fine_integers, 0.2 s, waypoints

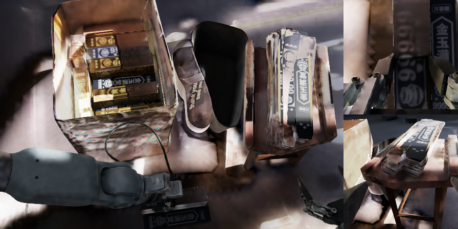R 297 -335 382, 93 24 -26, 25 -97 -2, 101. L 301 0 134, 5 -42 -91, -100 -8 -2, 41. Camera 99 15 1215, 40 -2 -92, -5 -100 0
29668,-33507,38180,-23577,-2839,-17949,10140,30065,1,13379,20720,-19151,4823,4095

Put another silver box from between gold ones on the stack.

29668,-33507,38180,-23577,-2839,-17948,10140,30183,-89,12985,20778,-19131,4841,5317
